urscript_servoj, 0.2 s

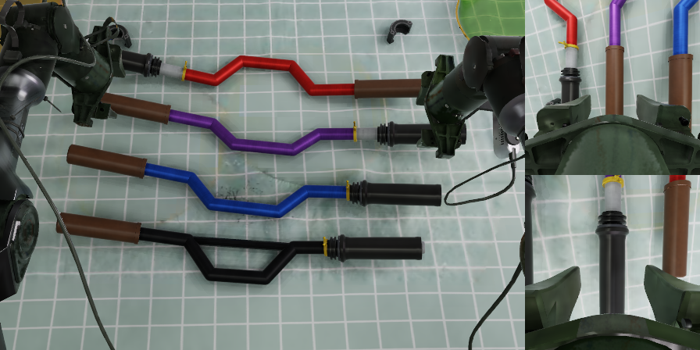R joints 5 116 -94 7 61 95, 448 -245 97, 21 10 -97, 98 -7 20, 59. L joints -5 127 -114 -10 68 -81, 505 230 95, 24 -15 -96, -95 16 -26, 59. Camera 0 8 858, 43 -1 -90, -1 -100 1
servoj([0.0795, 2.0196, -1.6389, 0.1164, 1.0625, 1.6523]) # right
rq_move(103) # right
servoj([-0.0834, 2.2209, -1.9982, -0.1729, 1.1870, -1.4175]) # left
rq_move(104) # left

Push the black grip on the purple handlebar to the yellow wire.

servoj([0.0775, 2.0169, -1.6384, 0.1147, 1.0687, 1.6525]) # right
rq_move(102) # right
servoj([-0.0870, 2.2178, -1.9920, -0.1738, 1.1946, -1.4259]) # left
rq_move(103) # left
